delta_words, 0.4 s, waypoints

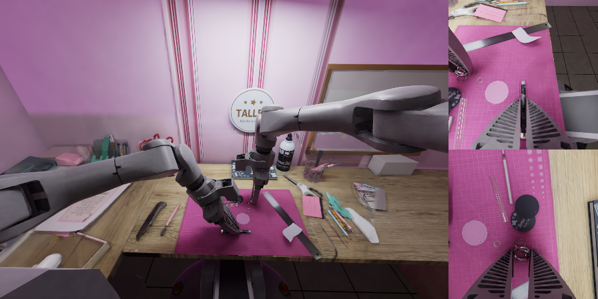R 126 565 555, -5 100 1, 13 0 99, 33. L 40 562 406, 50 87 -1, -1 0 -100, 7. Base. Camera 584, 0 51 86, 100 0 0

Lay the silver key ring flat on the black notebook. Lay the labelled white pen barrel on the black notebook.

R left 3 up 25 near 1 tipaway 0 close 3 L right 1 up 27 tipaway 0 close 3 B500500500
